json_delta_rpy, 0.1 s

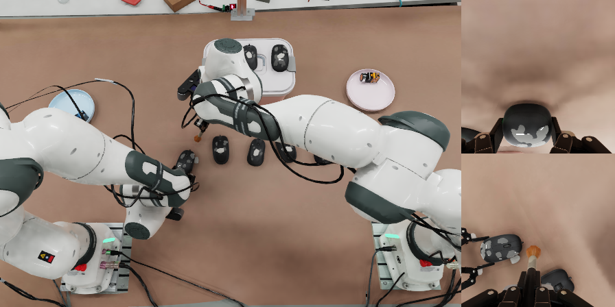R 379 143 134, -18 27 -95, 83 -48 -30, 14. L 255 234 21, 66 -18 -73, 26 97 -1, 60. Camera -37 31 1053, 32 2 -95, -1 -100 -3

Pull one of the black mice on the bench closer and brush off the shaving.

{"right": {"position": {"x": 0.5, "y": -0.2, "z": 0.8}, "grip": 0.00}, "left": {"grip": 0.30}}
